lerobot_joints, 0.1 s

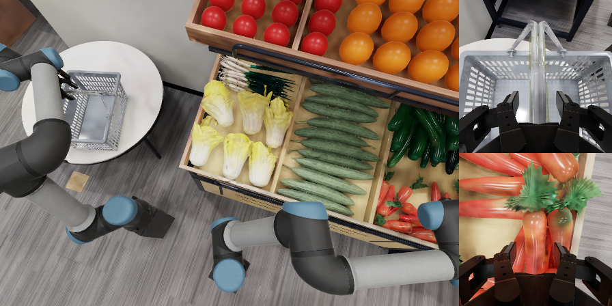R joints -236 -57 57 -100 -93 15, 525 -813 342, 5 -16 -99, -95 -32 0, 49. L joints -127 -70 80 -85 -116 120, 324 721 309, 21 -45 -87, -90 -44 0, 49. Camera 94 -199 1331, 29 16 -94, 48 -88 0
{"right_j1.pos": -236.1, "right_j2.pos": -57.3, "right_j3.pos": 57.4, "right_j4.pos": -99.6, "right_j5.pos": -92.7, "right_j6.pos": 15.0, "right_grip.pos": 57, "left_j1.pos": -126.9, "left_j2.pos": -70.3, "left_j3.pos": 79.6, "left_j4.pos": -84.8, "left_j5.pos": -116.1, "left_j6.pos": 120.3, "left_grip.pos": 58}

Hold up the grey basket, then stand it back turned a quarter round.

{"right_j1.pos": -236.1, "right_j2.pos": -57.3, "right_j3.pos": 57.4, "right_j4.pos": -99.6, "right_j5.pos": -92.7, "right_j6.pos": 15.0, "right_grip.pos": 58, "left_j1.pos": -127.0, "left_j2.pos": -70.4, "left_j3.pos": 79.6, "left_j4.pos": -84.8, "left_j5.pos": -116.1, "left_j6.pos": 120.3, "left_grip.pos": 58}
